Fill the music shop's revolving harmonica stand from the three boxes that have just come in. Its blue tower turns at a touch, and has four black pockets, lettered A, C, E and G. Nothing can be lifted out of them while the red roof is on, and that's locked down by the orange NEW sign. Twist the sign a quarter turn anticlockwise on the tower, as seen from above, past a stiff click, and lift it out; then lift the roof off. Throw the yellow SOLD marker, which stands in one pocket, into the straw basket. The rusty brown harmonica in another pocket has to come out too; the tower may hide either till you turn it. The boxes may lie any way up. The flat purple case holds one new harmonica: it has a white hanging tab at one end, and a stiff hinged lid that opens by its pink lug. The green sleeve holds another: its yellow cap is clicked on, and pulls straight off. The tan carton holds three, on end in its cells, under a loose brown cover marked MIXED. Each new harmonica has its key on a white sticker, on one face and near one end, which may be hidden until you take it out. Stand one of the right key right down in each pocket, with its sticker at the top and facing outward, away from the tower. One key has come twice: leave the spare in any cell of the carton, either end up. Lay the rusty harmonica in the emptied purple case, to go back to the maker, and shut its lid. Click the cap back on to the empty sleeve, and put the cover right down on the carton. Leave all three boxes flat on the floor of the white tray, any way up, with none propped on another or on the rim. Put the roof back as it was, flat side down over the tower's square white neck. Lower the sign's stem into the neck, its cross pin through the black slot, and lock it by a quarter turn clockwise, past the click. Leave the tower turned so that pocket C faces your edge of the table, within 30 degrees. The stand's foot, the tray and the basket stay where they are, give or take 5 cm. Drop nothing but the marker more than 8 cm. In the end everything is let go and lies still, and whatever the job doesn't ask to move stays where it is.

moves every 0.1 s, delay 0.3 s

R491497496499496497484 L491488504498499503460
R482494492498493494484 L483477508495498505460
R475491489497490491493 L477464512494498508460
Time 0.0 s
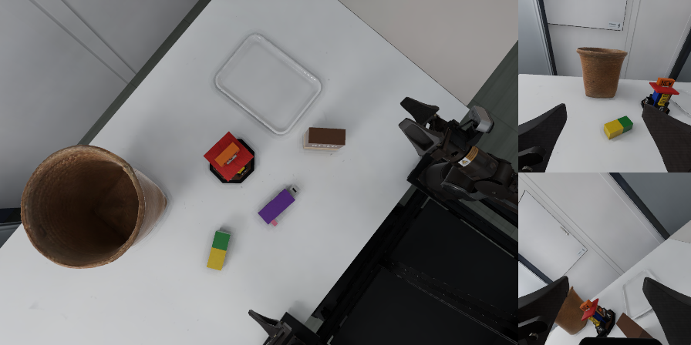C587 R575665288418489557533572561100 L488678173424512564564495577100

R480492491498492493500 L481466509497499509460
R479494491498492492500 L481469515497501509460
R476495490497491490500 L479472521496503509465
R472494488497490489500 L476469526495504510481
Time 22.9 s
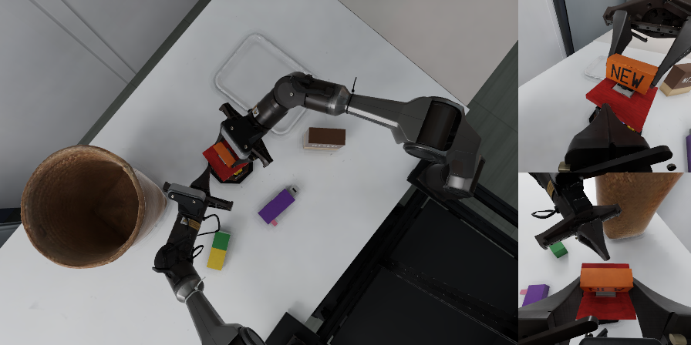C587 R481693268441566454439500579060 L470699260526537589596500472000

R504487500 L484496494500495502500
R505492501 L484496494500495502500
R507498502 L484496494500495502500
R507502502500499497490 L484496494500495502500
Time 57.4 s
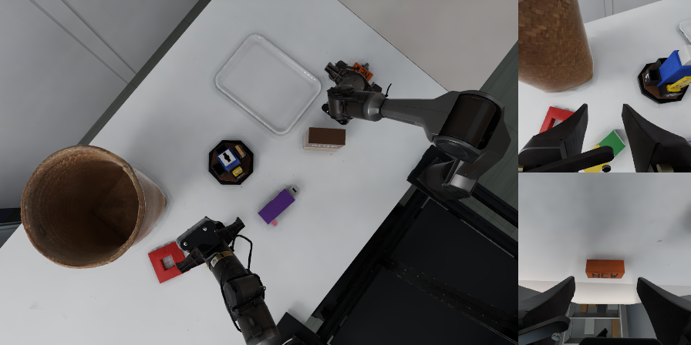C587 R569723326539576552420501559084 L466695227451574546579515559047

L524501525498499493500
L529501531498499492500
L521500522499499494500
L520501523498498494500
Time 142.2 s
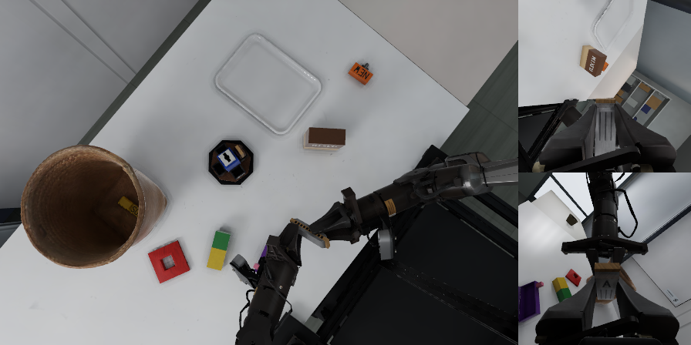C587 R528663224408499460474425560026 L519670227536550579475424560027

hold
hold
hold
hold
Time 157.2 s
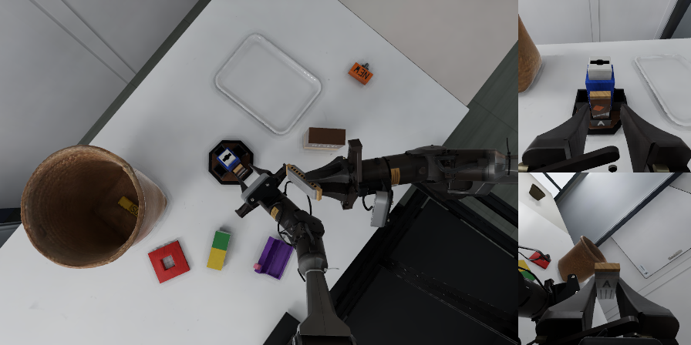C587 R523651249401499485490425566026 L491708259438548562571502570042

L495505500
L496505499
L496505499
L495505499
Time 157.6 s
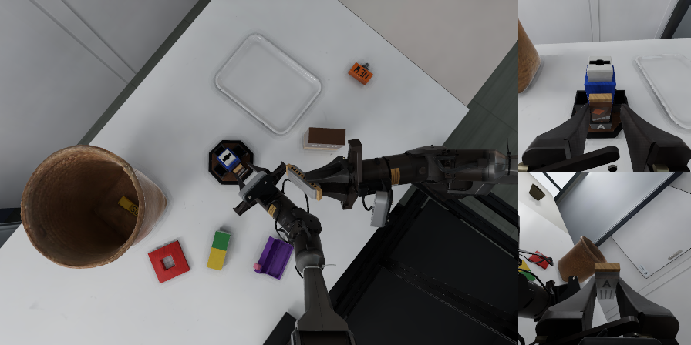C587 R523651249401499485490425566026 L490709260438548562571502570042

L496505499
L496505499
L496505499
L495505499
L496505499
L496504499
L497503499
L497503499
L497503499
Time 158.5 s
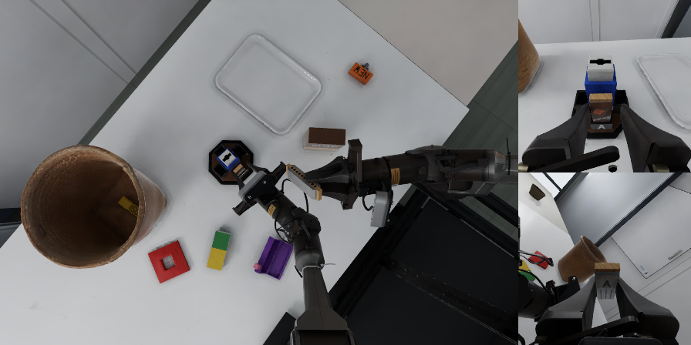C587 R523651249401499485490425566026 L489709260438548562571502570042

L497503499
L497502499
L498502499
L499501500
hold
L500501500500500500460
L500500500500500500460
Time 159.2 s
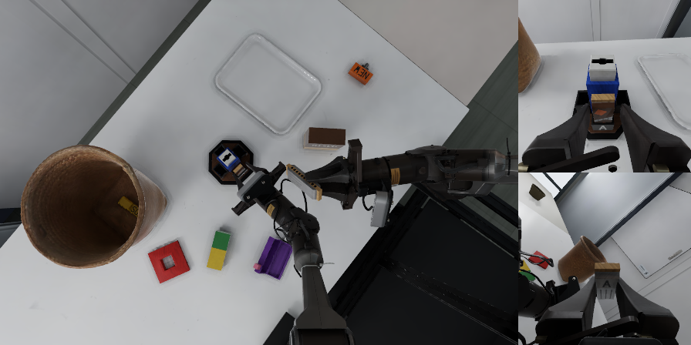C587 R523651249401499485490425566026 L489710260438548562571502570042

L500500500500500500474
L500500500500500500475
L500500500500500500475
L500500500500500500475
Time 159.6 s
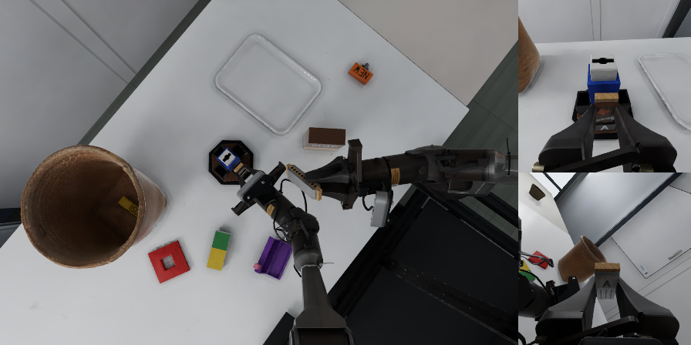C587 R523651249401499485490425566026 L489710260438548562571502570026

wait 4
L500491500
L500483500
L500475500
L500469501
L510470496503502496490
L520473492504504493490
L531480486506505487490
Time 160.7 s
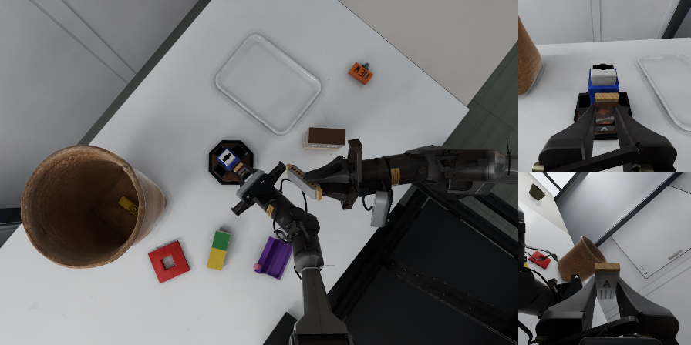C587 R523651249401499485490425566026 L488707260438549561571502570026

L539488482507506484490
L533494485506505486490
L533496484506505484490
L535494482507505482490
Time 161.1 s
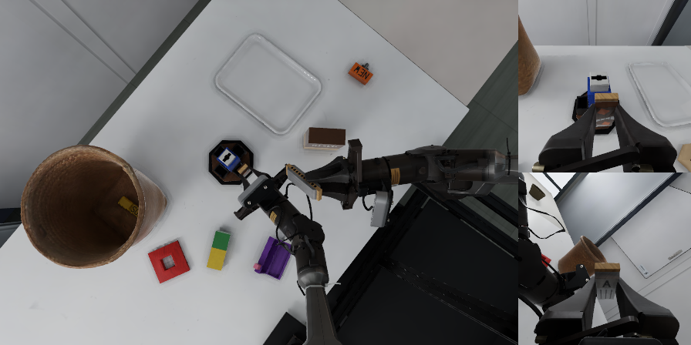C587 R523651249401499485490425566026 L494698257444551565573493568026

L538493478508504478490
L538494477507504477490
L535495476506503476490
L533496475505502476490
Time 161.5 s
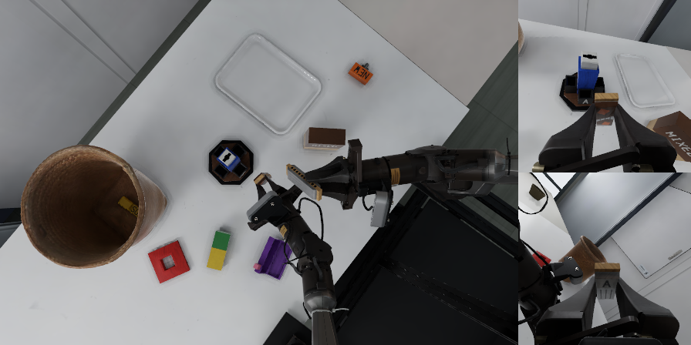C587 R523651249401499485490425566026 L504698251457556571572474564026

L530496475504501476490
L528497474503500476490
L526498473502499476490
L523499473501498476490
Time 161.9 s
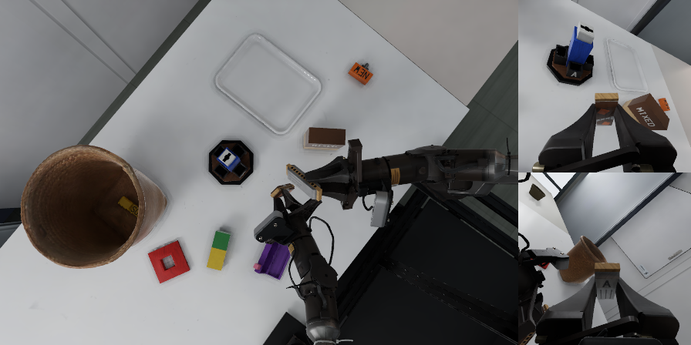C587 R523651249401499485490425566026 L514696243474560576562451561026

L520500472500496476490
L518500472500496476490
L514502472499494477490
L511503472498493476490
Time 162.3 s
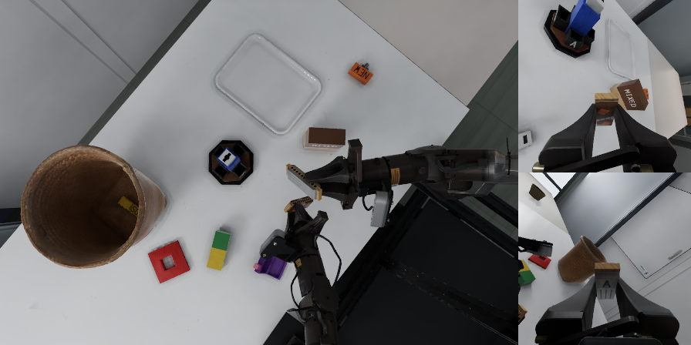C587 R523651249401499485490425566026 L522696235489564576545434561026

L508504472497492476490
L507505473496491477490
L505506474495489478490
L502507475494488478490
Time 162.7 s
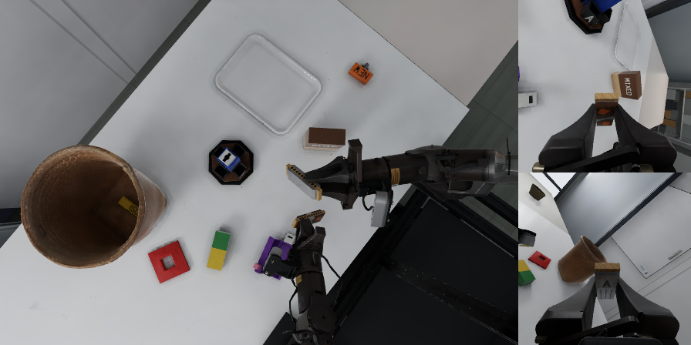C587 R523651249401499485490425566026 L527697226500566575522427565026

L499508475493488480490
L498509476493488481490
L496510477493486482490
L494512478492486483490
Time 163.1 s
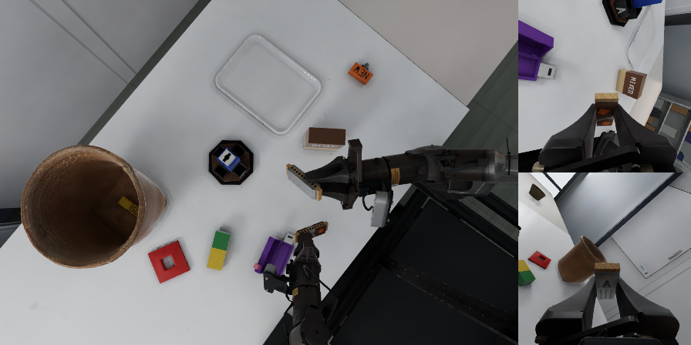C587 R523651249401499485490425566026 L527698218507569572495429570026

L492512479492485483490
L492513480492485484490
L492514481491485484490
L492514482491484484490
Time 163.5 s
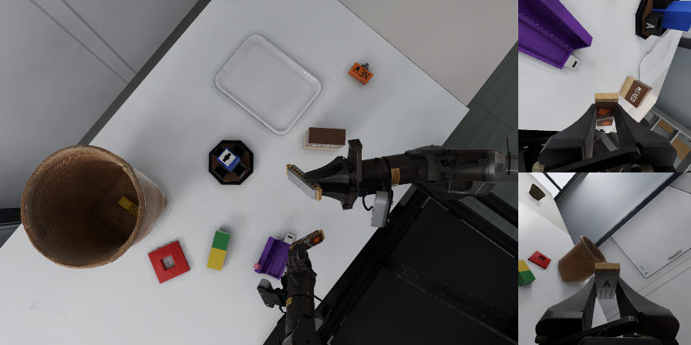C587 R523651249401499485490425566026 L525702211510574567469438572026

L491514482491484485490
L492516482490484485490
L493517483489484484490
L493518483489484484490
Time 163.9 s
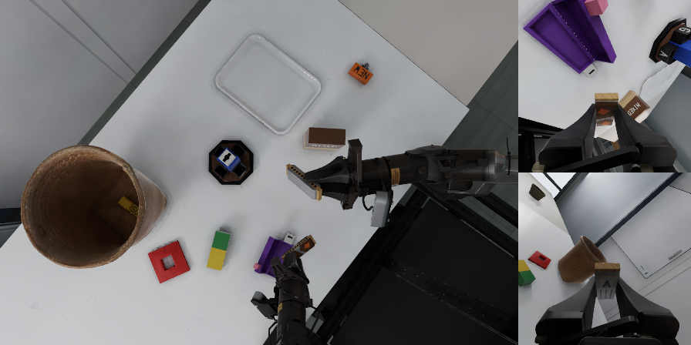C587 R523651249401499485490425566026 L521705206510578562446452569026

L494518484489484484490
L494518484489484484490
L495518485489485484490
L496516487489486484490
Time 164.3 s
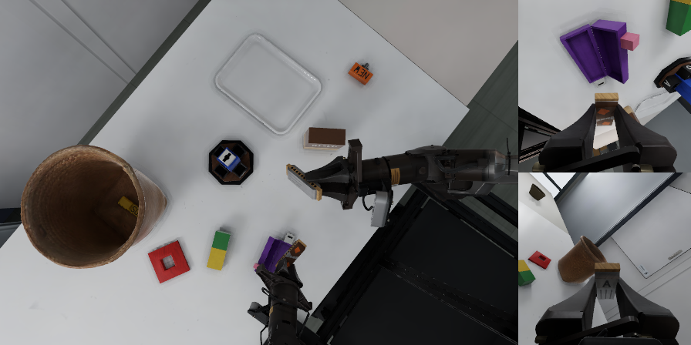C587 R523651249401499485490425566026 L517710201511582556427469561026

L499511492492490488490
L500509496495494492490
L500508499498497495490
L500509499499498496490
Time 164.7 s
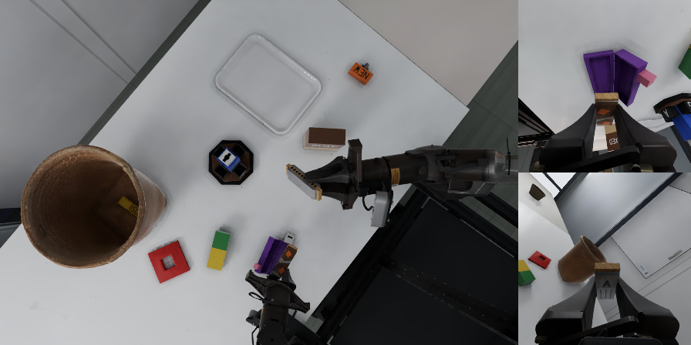C587 R523651249401499485490425566026 L515715196516586548414489549026

L501509500499498496490
L501509500499497497490
L501510499499497497490
L500509498499497498490
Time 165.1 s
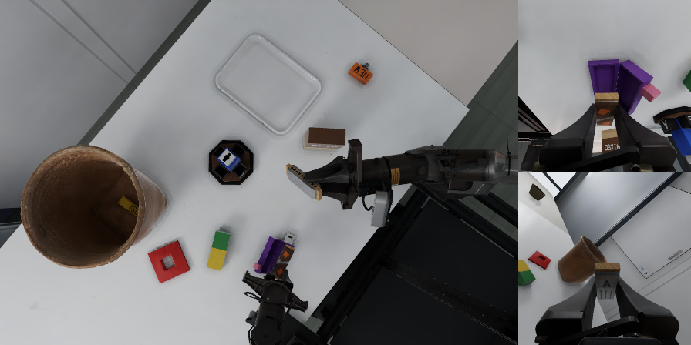C587 R523651249401499485490425566026 L514718195518587545411495545026

L501507498
L501504498
L501503498
L502503498
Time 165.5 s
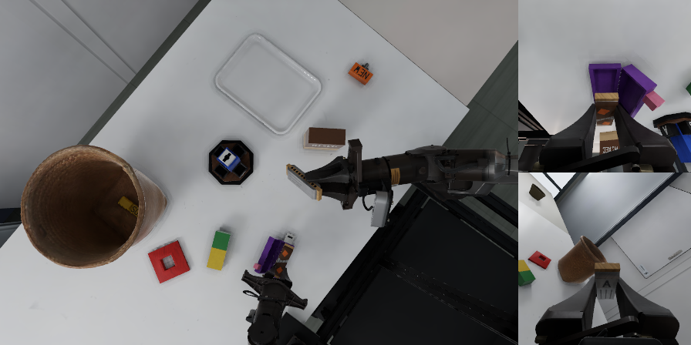C587 R523651249401499485490425566026 L514720196519587545410498543026

L502503498
L502503498
L502503498
L502503498
L502502498
L502502498
L502502498
L502503498
L502502498
L502502498
L501502499
L501502499
L501502499
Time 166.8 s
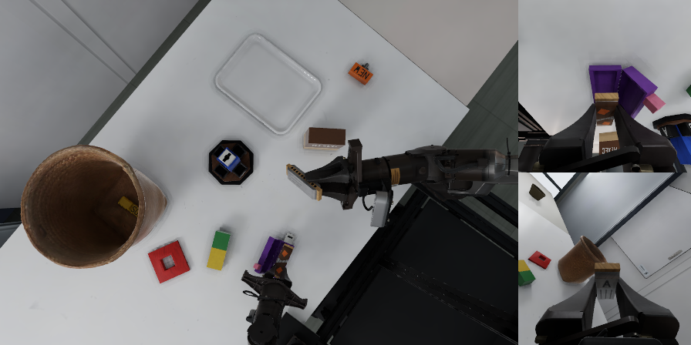C587 R523651249401499485490425566026 L514720195519587545410498543026

L501502499
L501502499
L501502499
L501502499
L501501499
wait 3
L500503499
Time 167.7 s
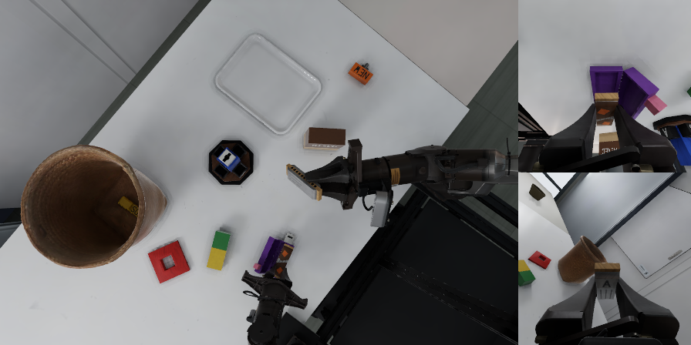C587 R523651249401499485490425566026 L514721195520587545409499542026

L499506498
L498506498
L497506498
L497507498
L498506499
L499504499
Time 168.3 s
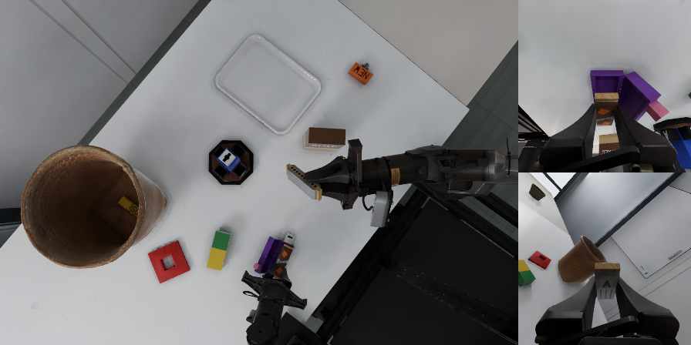C587 R523651249401499485490425566026 L514722195520587545409499542026

hold
hold
hold
hold
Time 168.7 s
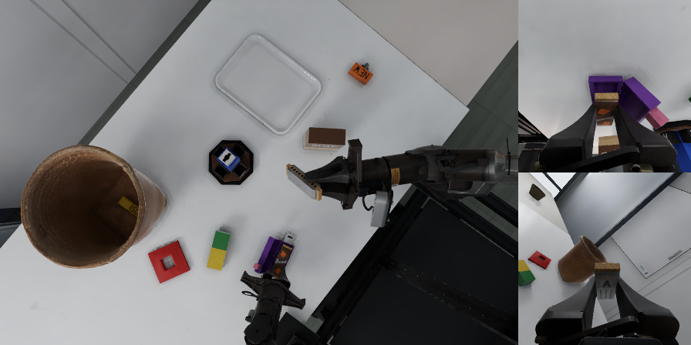C587 R523651249401499485490425566026 L514724194520587545409499542026

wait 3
L500503500
L500505500
L500507501
L499507501
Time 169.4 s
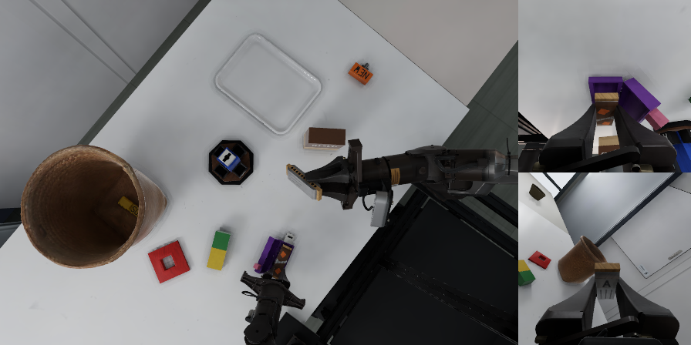C587 R523651249401499485490425566026 L514724194520587545409499542026

L500507501
L500507501
L500505500
L500502500
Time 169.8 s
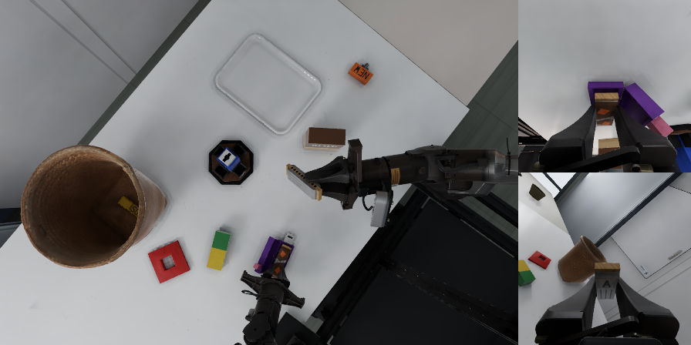C587 R523651249401499485490425566026 L513726194520587545409499542026

hold
hold
hold
hold
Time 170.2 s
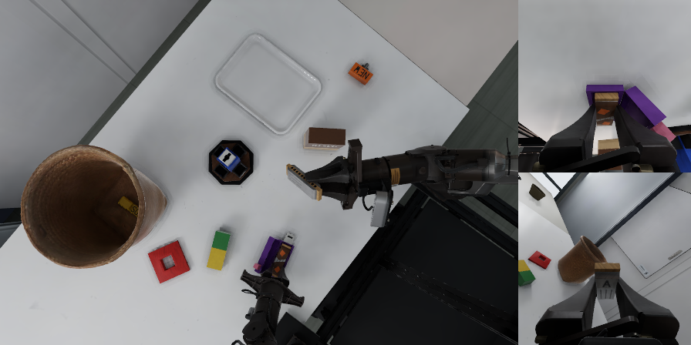C587 R523651249401499485490425566026 L513727194519587545409499542026

hold
L501501499499501500514
L501501499499501500508
L501501500500500500505
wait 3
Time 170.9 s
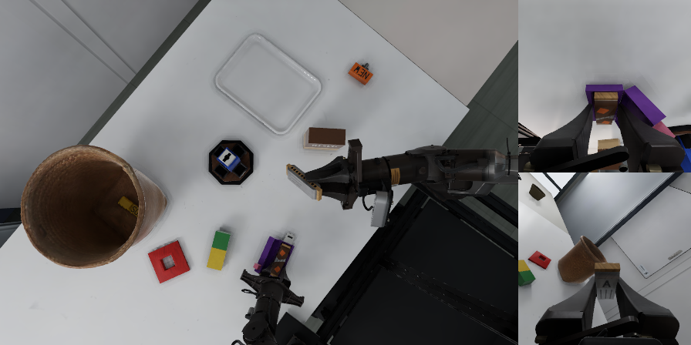C587 R523651249401499485490425566026 L513727195519587545409498542034

hold
hold
hold
L497489492
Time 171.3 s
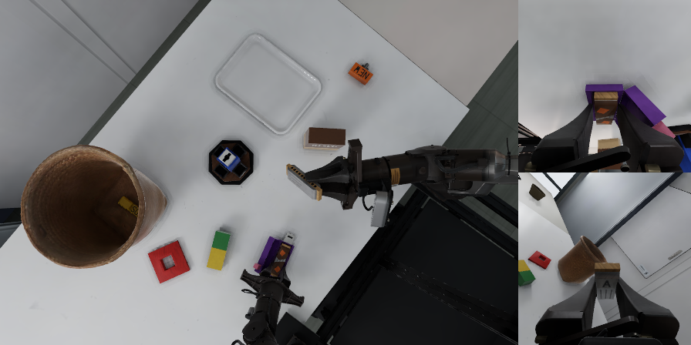C587 R523651249401499485490425566026 L513727195519587546409498542034

L494476485499501500500
L494468485499507504467
L496466490499514508467
L496470498499518511483
L496474503499519513500
L496478507500520514500
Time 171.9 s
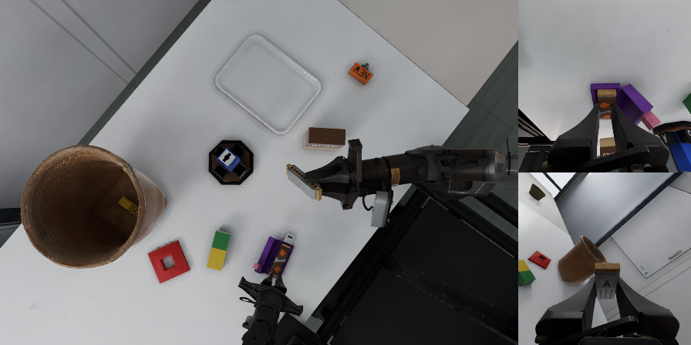C587 R523651249401499485490425566026 L512722190519588543411497546009

L496480510500521514500
L495481512500521514500
L494481513500521514500
L494483514500521514500
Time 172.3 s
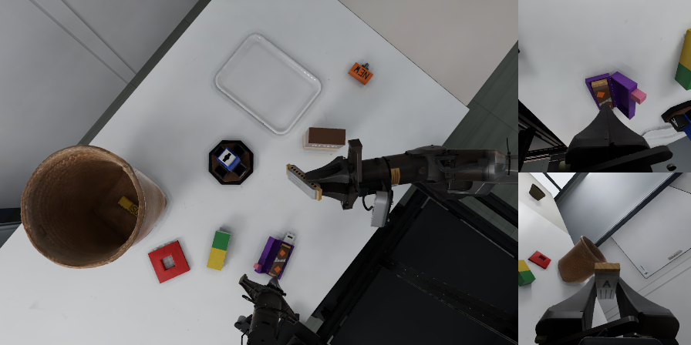C587 R523651249401499485490425566026 L510716190515591538424486563000

L493484515500521515500
L493485516500521515500
L492487517500521515500
L491488518500521515500
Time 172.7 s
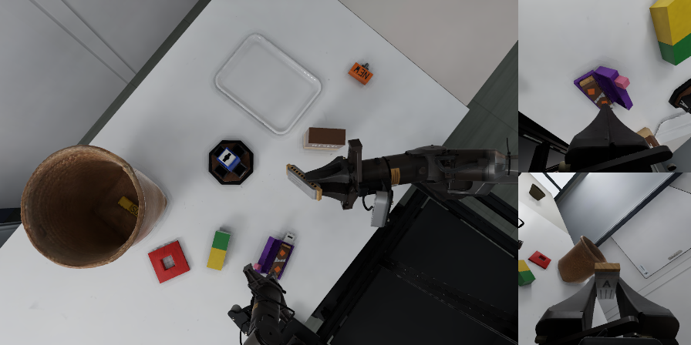C587 R523651249401499485490425566026 L508712194509594534443477579000

L490488520500521515500
L488488522501521516500
L488489524501521516500
L487489525501521516500
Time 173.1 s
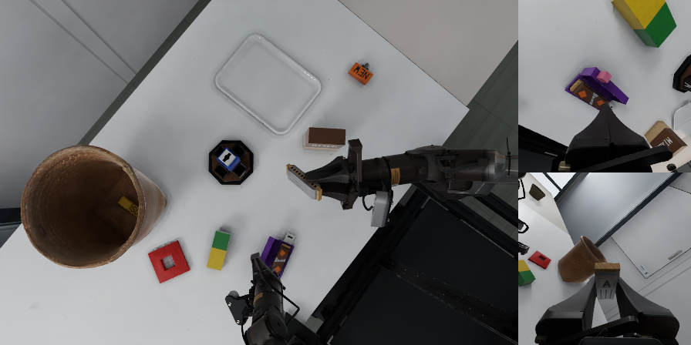C587 R523651249401499485490425566026 L507710198504595530466473590000

L487489526502521516500
L487490527502521517500
L487490528502522517500
L487491530502522517500
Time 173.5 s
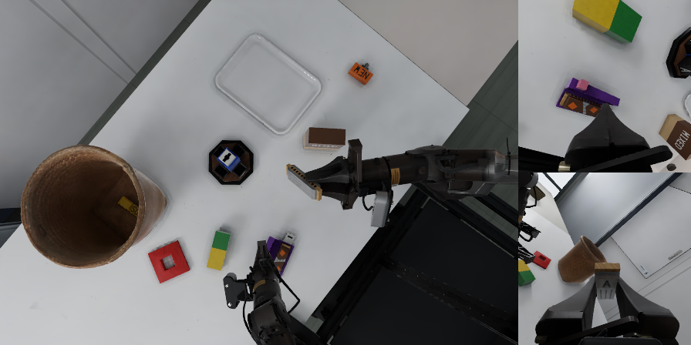C587 R523651249401499485490425566026 L503709204497596529492471595000

L486491531502522516500
L486492533502521516500
L486492533502521516500
L486492535502521517500
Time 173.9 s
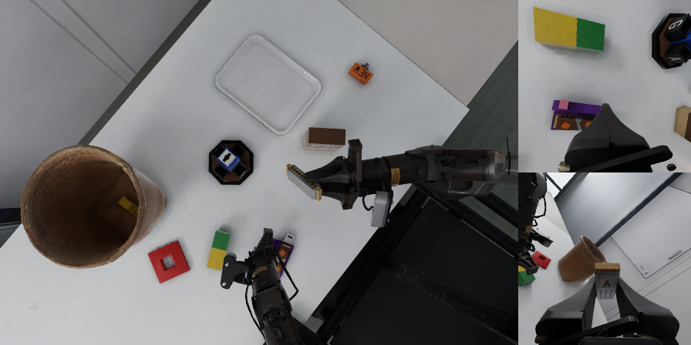C587 R523651249401499485490425566026 L500709212489595530520473594000

L486492536502522517500
L486493538502522516500
L485494539502522516500
L485495540502522516500
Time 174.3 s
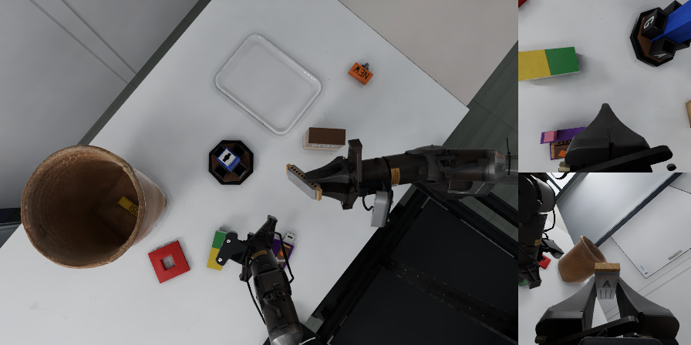C587 R523651249401499485490425566026 L496710220481593532544479587000

L485496542502522517500
L484497545503522517500
L484498545503521516500
L489495535503515511500
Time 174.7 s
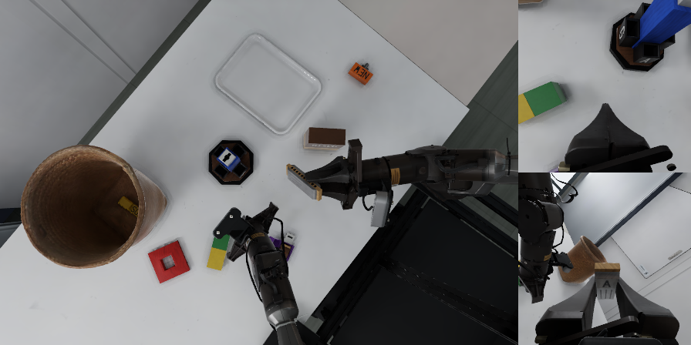C587 R523651249401499485490425566026 L491713231476590535566489574000

L491497530503510508500
L492500526503506506500
L492501525503505505500
L494497520504503503500
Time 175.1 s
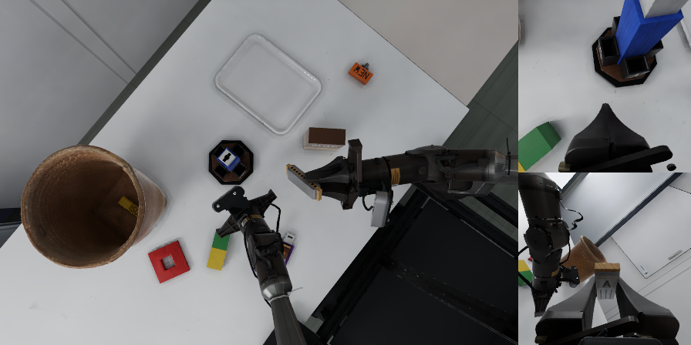C587 R523651249401499485490425566026 L487716241472587540581499559000

L495495518504502502500
L495494517504501502500
L495494516504501502500
L495494515504500502500
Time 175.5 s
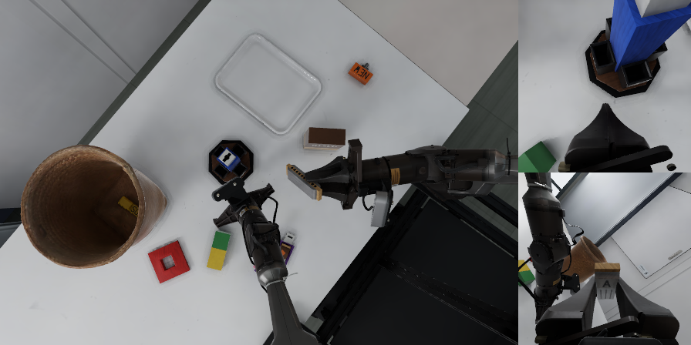C587 R523651249401499485490425566026 L486721246471587541584502555000

L495494515504500502500
L495493515504500502500
L495493515504500501500
L496491514505500501500
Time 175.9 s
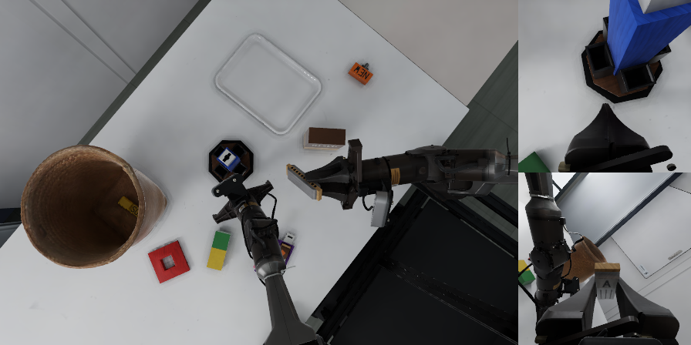C587 R523651249401499485490425566026 L485723248471587541584502554000

L497489512505500501500
L498488510504500501500
L497487509504500501500
L497487509504500502500
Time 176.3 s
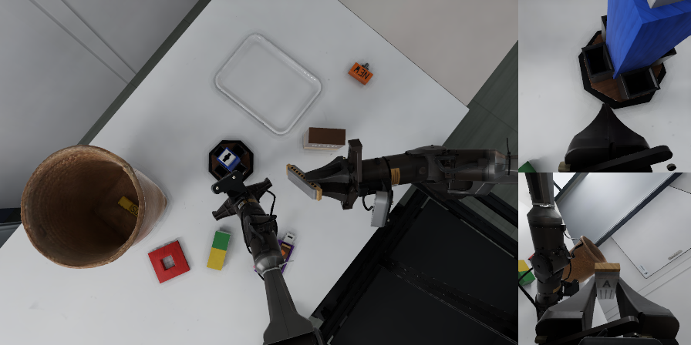C587 R523651249401499485490425566026 L484725250471587541584502554000

L497487509504500502500
L498487509504500501500
L497487508504500501500
L498488508503500501500
L498487509503500501500
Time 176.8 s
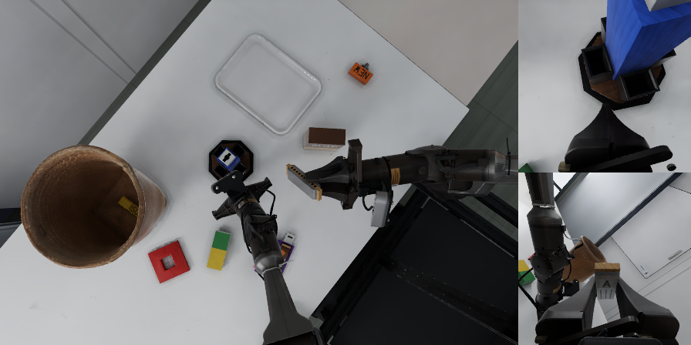C587 R523651249401499485490425566026 L484725250471586542584502554000

L498487508503500501500
L497488508503500501500
L497488507503499501500
L497488507503499501500
L497488507503499501500
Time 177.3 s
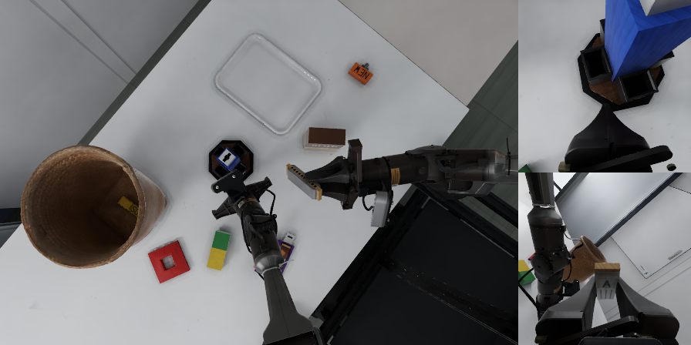C587 R523651249401499485490425566026 L484725251471586542584502553000

L497488507503499501500
L497488507503499501500
L500488510503499501500
L503488513503500501500
L506488514503501501500
L508488513503503501500
L508488512502503501500
